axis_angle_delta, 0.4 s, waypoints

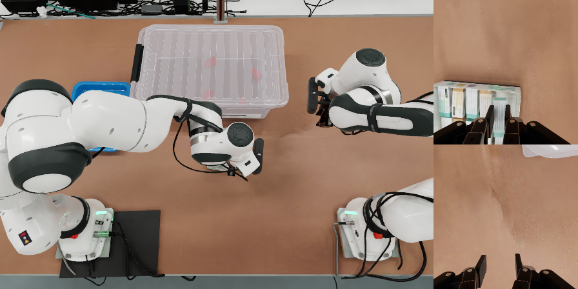R 347 -360 152, 0 0 -100, 99 -13 0, 42. L 200 -27 66, 7 2 -100, -99 12 -6, 18. Camera -82 21 1040, 35 1 -94, 0 -100 -1

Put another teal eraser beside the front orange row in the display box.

right position: 0.0 0.0 0.0; rotation: -0.08 0.33 -0.94 0.1; gripper: 4.2
left position: 0.1 -0.2 -1.5; rotation: -0.24 -0.03 -0.97 2.0; gripper: 0.0
